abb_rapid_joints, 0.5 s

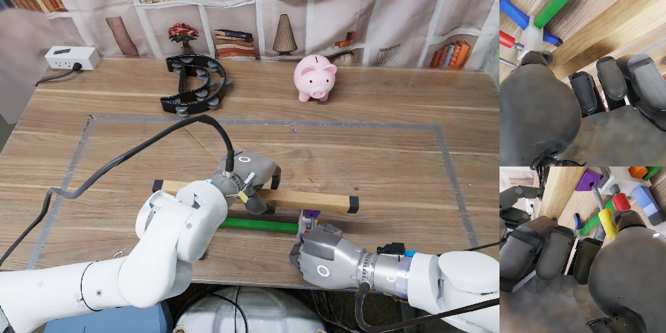R joints -91 -66 17 -145 -96 40 -6, 342 -120 138, 71 1 -70, -6 -99 -8, 14, tips -34 -153 231, -34 -175 231, -9 -140 134, 11 -142 126, 27 -153 114. L joints 25 43 67 -143 61 59 -54, 423 -37 174, -2 -25 -97, 100 -6 0, 27, tips -40 151 227, -39 186 228, -13 148 138, 9 151 137, 24 157 119. Camera 111 -3 786, 53 2 -85, 3 -100 0
T_ROB_R: MoveAbsJ [-90.9,-66.5,16.6,-145.4,-96.4,40.2,-5.9], vmax, fine, tool0;
T_ROB_R: g_MoveTo 13.5;
T_ROB_R: Set_thumb [-33.8,-153.1,230.9];
T_ROB_R: Set_index [-33.8,-174.9,231.1];
T_ROB_R: Set_middle [-8.6,-139.9,134.0];
T_ROB_R: Set_ring [11.1,-142.1,126.2];
T_ROB_R: Set_little [27.2,-152.6,113.9];
T_ROB_L: MoveAbsJ [25.0,42.7,66.6,-142.8,61.2,58.6,-53.9], vmax, fine, tool0;
T_ROB_L: g_MoveTo 26.9;
T_ROB_L: Set_thumb [-39.6,150.5,227.0];
T_ROB_L: Set_index [-39.2,186.2,227.6];
T_ROB_L: Set_middle [-13.0,148.4,138.3];
T_ROB_L: Set_ring [9.0,150.8,137.3];
T_ROB_L: Set_little [24.0,157.3,119.4];

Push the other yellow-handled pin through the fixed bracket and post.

T_ROB_R: MoveAbsJ [-85.9,-69.8,13.7,-146.6,-91.7,42.2,-0.2], vmax, fine, tool0;
T_ROB_R: g_MoveTo 0.0;
T_ROB_R: Set_thumb [-33.8,-153.0,230.9];
T_ROB_R: Set_index [-33.8,-175.0,231.1];
T_ROB_R: Set_little [27.1,-152.8,113.8];
T_ROB_L: MoveAbsJ [25.0,42.7,66.4,-143.0,61.2,58.6,-53.9], vmax, fine, tool0;
T_ROB_L: g_MoveTo 0.0;
